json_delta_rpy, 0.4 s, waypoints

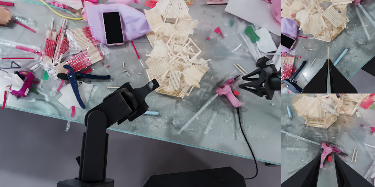R 443 -65 110, 42 52 -75, 81 -58 6, 34. L 415 317 110, 50 -41 -76, -83 -49 -28, 3. Camera 152 368 699, 42 -9 -90, -10 -99 5

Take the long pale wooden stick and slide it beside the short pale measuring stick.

{"right": {"position": {"x": -48.8, "y": 101.8, "z": 36.0}, "rotation": {"roll": 0.7, "pitch": -3.6, "yaw": 18.6}, "grip": 0.35}, "left": {"position": {"x": -34.0, "y": -58.5, "z": 36.9}, "rotation": {"roll": 8.0, "pitch": -14.0, "yaw": -17.5}, "grip": 0.00}}
